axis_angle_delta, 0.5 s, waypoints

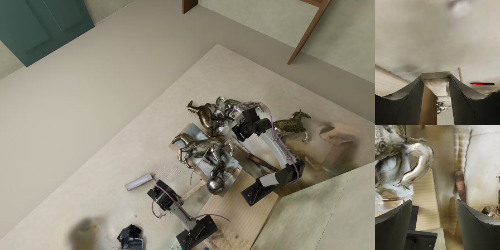R 297 -261 206, 43 3 -90, 22 -97 7, 60. L 219 220 -183, 3 -28 -96, 100 5 2, 33. Camera 17 285 1257, 42 -25 -87, -51 -86 0

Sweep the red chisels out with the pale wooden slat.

right position: 0.0 0.0 0.0; rotation: -0.35 0.27 -0.90 0.1; gripper: 6.0
left position: 0.9 -4.7 1.0; rotation: -0.45 0.14 0.88 4.0; gripper: 0.0
